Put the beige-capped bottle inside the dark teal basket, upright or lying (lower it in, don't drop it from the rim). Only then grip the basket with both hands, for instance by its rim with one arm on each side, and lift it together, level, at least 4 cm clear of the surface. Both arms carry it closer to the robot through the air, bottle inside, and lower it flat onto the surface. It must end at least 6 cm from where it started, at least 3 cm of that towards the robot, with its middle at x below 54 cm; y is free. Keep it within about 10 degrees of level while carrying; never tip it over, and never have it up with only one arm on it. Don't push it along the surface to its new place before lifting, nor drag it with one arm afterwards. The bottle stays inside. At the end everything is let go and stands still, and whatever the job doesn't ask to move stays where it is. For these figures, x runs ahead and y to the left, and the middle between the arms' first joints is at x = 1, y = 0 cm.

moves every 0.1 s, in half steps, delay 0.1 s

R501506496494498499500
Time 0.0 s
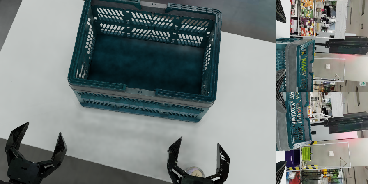C570 R544715300516501599598508484095e527690155 L440720311529498596595495471094e383684186

R502512491488496501500
R503520485479494498500e565478477
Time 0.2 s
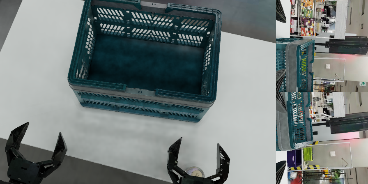C570 R544716299514506599599508485095e530689153 L440720311529498596595495471094e383684186

R503528479473492498500e583472475
R497530478471488498500
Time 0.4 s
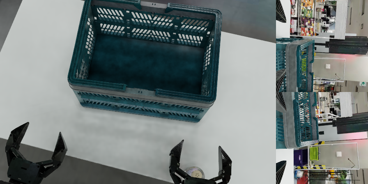C570 R544720297512516598599506487095e536686151 L440720311529498596595495471094e383684186

R503532475467490497500
R507528474467492497500
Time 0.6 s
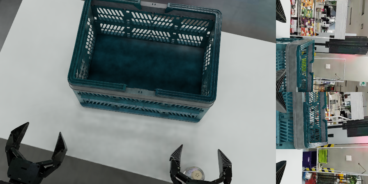C570 R544723295509525596599504490095e540684150 L440720311529498596595495471094e383684186

R507526476469492497500
R505528478469490497500e547492508
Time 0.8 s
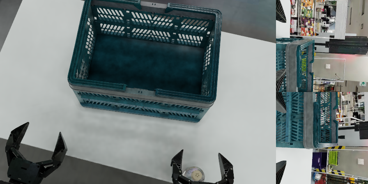C570 R545728292506540591600502493095e545682149 L440720311529498596595495471094e383684186

R506526480469490499500e547500518
R508524480469490497500
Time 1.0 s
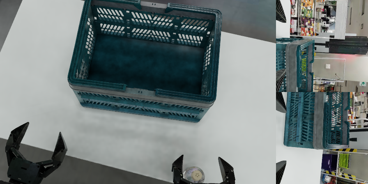C570 R545732289502551586600501497095e550682151 L440720311529498596595495471094e383684186

R508524480469490497500
R509522484469490497500
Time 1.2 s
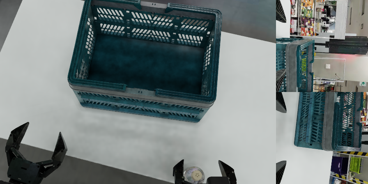C570 R545736286499562578600500501095e553684154 L440720311529498596595495471094e383684186

R511524485469492497500
R510522488470492496500
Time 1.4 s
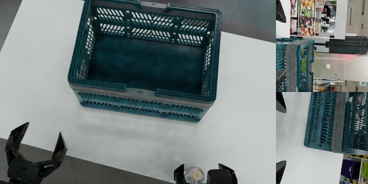C570 R546739283498572569600500504095e556687160 L440720311529498596595495471094e383684186

R508520488475492497500
R507512494483494498500
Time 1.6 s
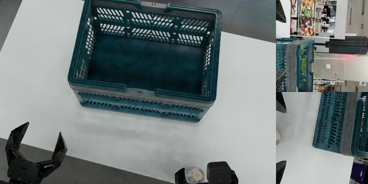C570 R546742282496578563600499507095e557690164 L440720311529498596595495471094e383684186

R507512494487496499500
R505512493487498499500e522506536
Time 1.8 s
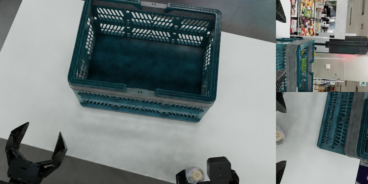C570 R547743280496582557600499509095e559692170 L440720311529498596595495471094e383684186

R505512493487498499500e524504536
R507512496487496499500
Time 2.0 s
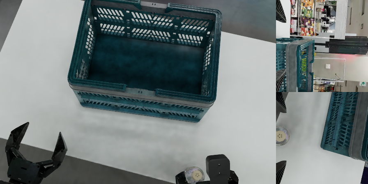C570 R547745279495585553600499510095e561693173 L440720311529498596595495471094e383684186

R503508497492498500500
R502506498492498500500
